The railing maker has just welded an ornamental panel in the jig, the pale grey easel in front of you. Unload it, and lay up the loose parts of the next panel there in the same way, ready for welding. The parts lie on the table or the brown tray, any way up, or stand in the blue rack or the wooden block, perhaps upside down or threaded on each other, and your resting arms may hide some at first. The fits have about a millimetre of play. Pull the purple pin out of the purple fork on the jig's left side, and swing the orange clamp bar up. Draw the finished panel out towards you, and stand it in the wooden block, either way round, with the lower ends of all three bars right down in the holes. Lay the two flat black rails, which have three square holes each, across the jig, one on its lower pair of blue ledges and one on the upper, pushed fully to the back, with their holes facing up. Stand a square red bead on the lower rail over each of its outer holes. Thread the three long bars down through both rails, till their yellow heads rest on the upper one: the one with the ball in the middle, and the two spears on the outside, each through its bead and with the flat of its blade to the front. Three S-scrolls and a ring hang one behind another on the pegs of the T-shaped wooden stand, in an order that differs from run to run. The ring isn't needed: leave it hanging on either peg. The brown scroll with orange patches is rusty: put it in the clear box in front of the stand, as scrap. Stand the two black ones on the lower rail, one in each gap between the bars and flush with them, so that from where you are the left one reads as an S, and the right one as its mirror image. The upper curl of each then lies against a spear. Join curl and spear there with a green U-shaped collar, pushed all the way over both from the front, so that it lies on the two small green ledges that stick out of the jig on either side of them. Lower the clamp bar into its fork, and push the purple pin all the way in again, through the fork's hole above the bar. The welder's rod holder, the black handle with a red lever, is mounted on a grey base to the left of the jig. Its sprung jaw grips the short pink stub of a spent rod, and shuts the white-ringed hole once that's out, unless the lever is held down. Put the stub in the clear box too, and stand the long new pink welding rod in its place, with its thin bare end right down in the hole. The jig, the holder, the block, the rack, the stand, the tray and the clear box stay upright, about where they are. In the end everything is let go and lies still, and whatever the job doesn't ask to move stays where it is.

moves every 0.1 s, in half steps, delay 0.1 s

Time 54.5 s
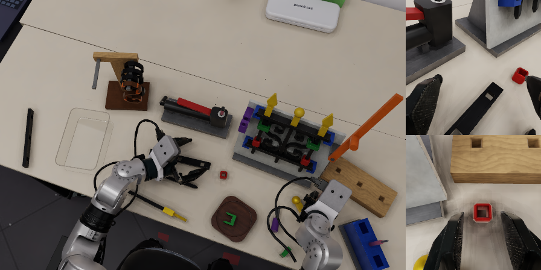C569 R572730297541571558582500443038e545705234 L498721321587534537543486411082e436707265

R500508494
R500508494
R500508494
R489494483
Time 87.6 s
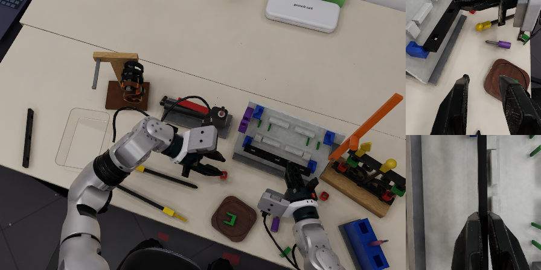C569 R548709312486529595515406531008e566675229 L512702307580555478487480403029e444685291

R506506511
R506506511
R504508511
R504508511
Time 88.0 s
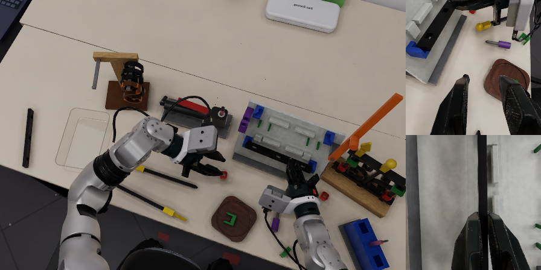C569 R549710314486529595515406531008e565677230 L512702307580555478487480403029e444685291

R503510509
R503510508
R501508504
R500500500500500500493
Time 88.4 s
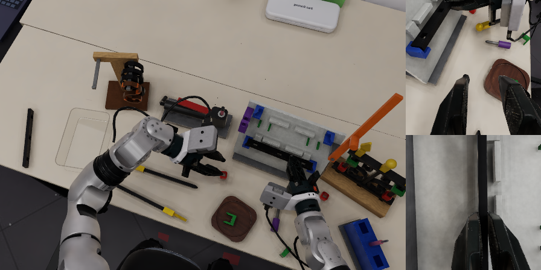C569 R550711316485528595514406530008e565677231 L512702307580555478487480403029e444685291

R500500500
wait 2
R500500500500500500514 L500516504508502516500
R500500500500500500508 L497534510516506532500
R503498484 L496556512523510549506
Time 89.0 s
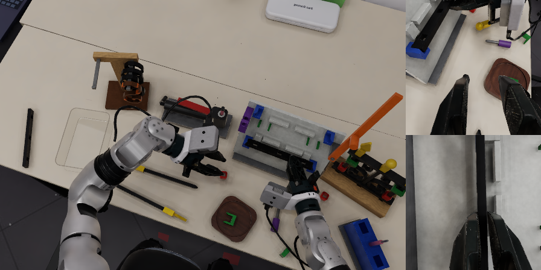C569 R550711316485528595514406530017e565677231 L512703307576562479486484402029e446683292

R505494468 L494570513524512559506
R502490461 L492576514526512565508
R501486461 L488578515527512567506
R497490475 L485572518525510561500
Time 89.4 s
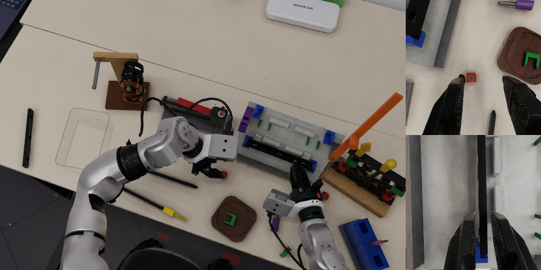C569 R551709310486528595513406530015e566675227 L512713309548587485481494402039e455676295

R496496489 L484564521525508555500
R497500497 L485540516517504534500
R501502497 L488520513508502516500
L495506508504500505500
